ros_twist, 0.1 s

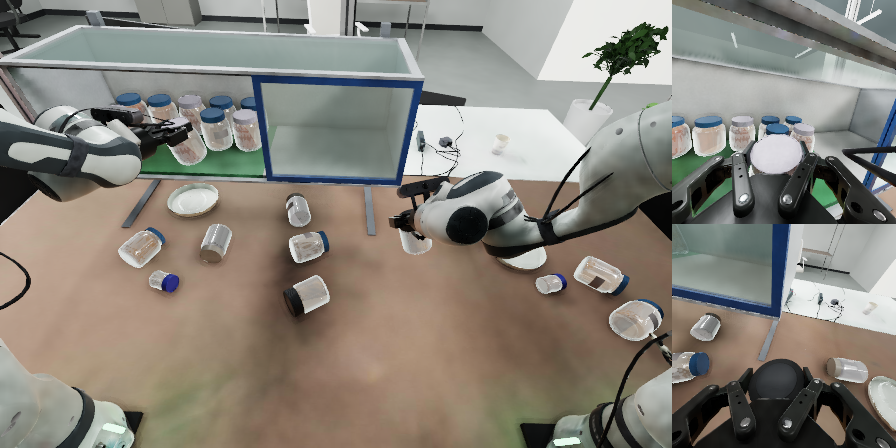R 518 -187 205, 76 4 -65, 19 -97 15, 81. L 647 460 392, 93 -36 -9, -35 -93 11, 72. Camera -144 34 822, 71 -1 -71, 2 -100 3

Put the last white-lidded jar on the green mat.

right_twist: {linear: {x: -0.061, y: 0.094, z: -0.046}, angular: {x: 0.17, y: -0.31, z: 0.02}}
right_gripper: {position: 0.062}
left_twist: {linear: {x: 0.083, y: 0.058, z: -0.018}, angular: {x: 0.12, y: 0.15, z: 0.23}}
left_gripper: {position: 0.062}
